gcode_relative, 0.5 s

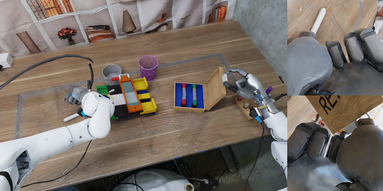R 491 -380 166, 50 86 -8, -87 50 -2, 34, tips -36 -148 228, -32 -190 229, -10 -145 131, 11 -149 125, 27 -153 115. L 591 222 55, -1 48 -88, 97 21 11, 36, tips -30 142 236, -29 187 236, -4 146 139, 19 148 135, 33 153 123. Camera 48 86 875, 53 -15 -83, -27 -96 0

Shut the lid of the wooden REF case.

T1 G91 G1 X18.8 Y48.1 Z8.9 A-19.4 B7.6 C-1.1 S27.9
T2 G91 G1 X0.0 Y0.0 Z0.0 A0.0 B0.0 C0.0 S38.2
T2 M100 (thumb) -0.4 -0.9 0.3
